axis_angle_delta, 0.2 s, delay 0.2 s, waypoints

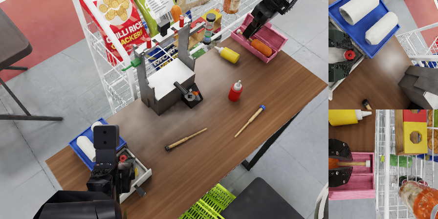R 524 -368 43, 23 0 -97, 1 -100 1, 14. L 447 235 47, 43 -38 -82, -67 -74 -1, 21. Camera 178 310 774, 38 -31 -87, -65 -76 -1

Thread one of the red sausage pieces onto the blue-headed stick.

right position: -0.6 0.0 2.4; rotation: 0.54 -0.83 -0.16 0.7; gripper: 1.5
left position: -0.1 0.0 0.1; rotation: -0.09 0.84 -0.54 0.5; gripper: 0.0
